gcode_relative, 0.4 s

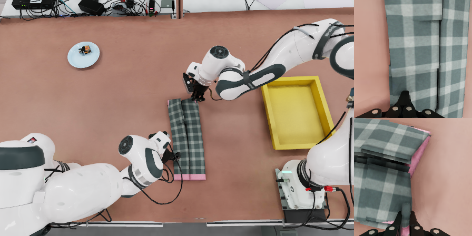R 402 -69 22, -7 24 -97, 95 31 0, 12. L 82 27 20, 2 -48 -88, 3 -88 48, 0. Camera -97 5 1028, 36 1 -93, -1 -100 -2

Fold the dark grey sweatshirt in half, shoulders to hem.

T1 G91 G1 X-13.0 Y-0.6 Z67.3 A-9.0 B-1.8 C-5.3 S0.4
T2 G91 G1 X0.1 Y-0.1 Z-0.2 A0.0 B0.0 C0.0 S1.0
